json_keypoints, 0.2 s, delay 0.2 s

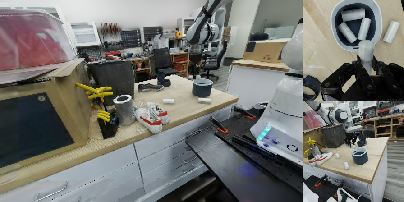R 511 -49 149, -2 2 -100, -86 50 3, 30. Camera -99 557 407, 82 -32 -47, -41 -91 -9
{"arm": {"points": [513.8, -50.7, 268.9, 532.2, -61.0, 148.2, 489.5, -36.0, 149.7]}}

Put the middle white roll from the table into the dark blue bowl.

{"arm": {"points": [496.4, -96.7, 268.5, 504.8, -100.7, 148.4, 486.3, -93.0, 148.6]}}
